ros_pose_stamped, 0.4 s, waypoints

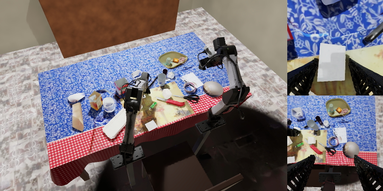R 270 -354 323, 47 1 -88, 0 -100 -1, 93. L 438 39 14, 36 -7 -93, -18 -98 0, 75. Camera -420 383 1233, 55 -23 -80, -39 -92 0
right_pose: {position: {x: 0.2703, y: -0.3544, z: 0.3230}, orientation: {x: -0.970, y: 0.001, z: -0.243, w: 0.006}}
right_gripper: {position: 0.0934}
left_pose: {position: {x: 0.4378, y: 0.0388, z: 0.0144}, orientation: {x: 0.978, y: -0.090, z: 0.186, w: 0.019}}
left_gripper: {position: 0.0753}

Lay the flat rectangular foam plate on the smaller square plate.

right_pose: {position: {x: 0.2704, y: -0.3544, z: 0.3229}, orientation: {x: -0.970, y: 0.001, z: -0.243, w: 0.006}}
right_gripper: {position: 0.0940}
left_pose: {position: {x: 0.4354, y: 0.0428, z: 0.0053}, orientation: {x: 0.980, y: -0.090, z: 0.177, w: 0.017}}
left_gripper: {position: 0.0634}
